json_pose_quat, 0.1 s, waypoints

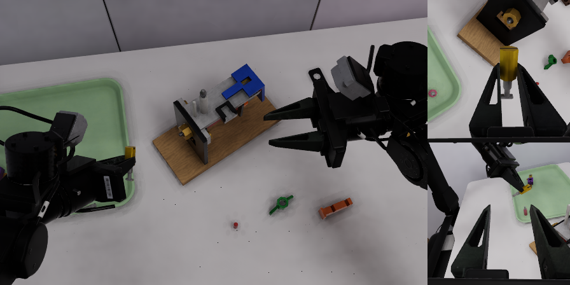R 316 -71 281, 1 100 -2, 98 -1 -21, 37. L 337 148 167, 50 -63 -59, -42 -78 47, 15. Camera 71 47 912, 36 -5 -93, -14 -99 0
{"right": {"position": [0.316, -0.071, 0.281], "rotation": [0.542, -0.559, -0.446, -0.441], "gripper": 0.037}, "left": {"position": [0.337, 0.148, 0.167], "rotation": [0.311, 0.884, -0.122, 0.328], "gripper": 0.015}}

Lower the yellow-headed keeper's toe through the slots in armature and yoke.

{"right": {"position": [0.317, -0.071, 0.280], "rotation": [0.543, -0.560, -0.446, -0.439], "gripper": 0.038}, "left": {"position": [0.331, 0.105, 0.197], "rotation": [0.391, 0.811, -0.223, 0.373], "gripper": 0.000}}
